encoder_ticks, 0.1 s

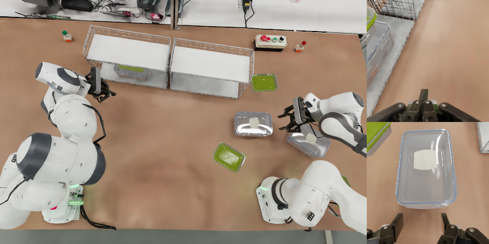R joints -124 55 90 -157 -41 129 -80, 341 -556 98, -1 48 -88, 100 -1 -2, 61. L joints 86 -48 -97 -140 -96 104 133, 469 309 99, 8 -61 -79, -99 -13 0, 0. Camera -2 0 1176, 29 -5 -95, 1 -100 5
633,2677,3067,265,1584,3520,1135,61,3026,1504,940,454,954,3231,3556,0

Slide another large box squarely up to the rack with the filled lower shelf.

635,2677,3066,267,1583,3520,1134,61,3026,1504,940,454,954,3231,3556,0
